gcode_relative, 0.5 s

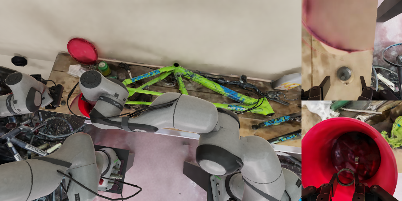R 290 420 191, -1 25 -97, 1 -97 -25, 34. L 298 714 51, 0 0 -100, -100 -4 0, 57. Camera 103 100 1007, 29 4 -96, 15 -99 0

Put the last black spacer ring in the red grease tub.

T1 G91 G1 X-0.5 Y-0.3 Z-0.6 A-0.1 B-0.1 C0.0 S57.3
T2 G91 G1 X1.9 Y0.7 Z-5.3 A-0.3 B0.0 C-0.1 S44.9
